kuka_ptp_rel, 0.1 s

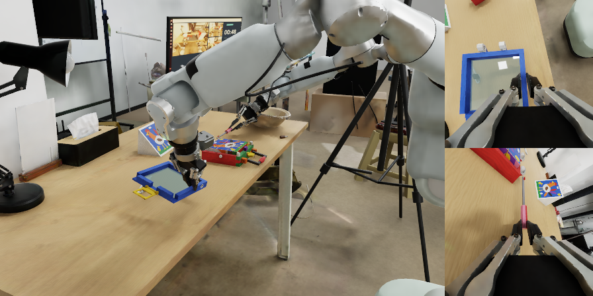R joints 19 46 -83 46 35 43 -27, 713 -244 39, 48 72 -50, 71 2 71, 14. L joints -58 -41 124 -68 -52 -24 55, 560 352 66, 14 -44 -89, -97 13 -22, 11. Camera 121 1120 484, 40 -86 -33, -91 -42 0

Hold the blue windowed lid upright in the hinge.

R: GRIP(0.0)
L: PTP_REL {A1 -0.91, A2 0.54, A3 -1.37, A4 -3.10, A5 4.24, A6 1.45, A7 -3.46}
L: GRIP(0.0)
